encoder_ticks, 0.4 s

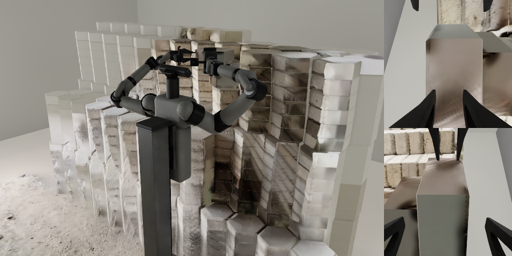R joints 31 136 117 -133 65 26 -3, 404 93 1436, 66 76 0, -1 0 100, 89. L joints 36 91 93 -117 47 -31 -40, 428 213 1438, 61 -79 0, 0 0 -100, 29. Torso joints 689. Base. Camera -1118 -1108 1740, 71 61 -34, 65 -76 0
2397,3598,3380,537,2787,2343,2010,89,2452,3087,3101,721,2581,1695,1589,29,689,0,0,2048

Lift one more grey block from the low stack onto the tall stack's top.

2439,3511,3338,537,2722,2154,1949,90,2472,3021,3208,591,2539,1907,1613,27,689,0,0,2048
